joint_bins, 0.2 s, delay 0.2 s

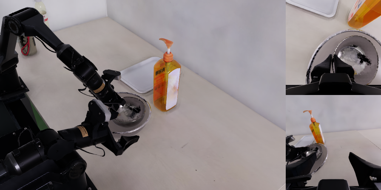R joints 13 2 0 -5 20 13, 180 -292 167, 95 3 -32, -1 -99 -12, 102. L joints -62 123 -86 31 49 -102, 271 -84 54, 44 -2 -90, 27 -95 16, 9. Camera -127 -798 763, 46 62 -63, 81 -59 1

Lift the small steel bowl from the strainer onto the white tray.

128 128 128 128 128 128 255 126 118 127 127 135 130 0
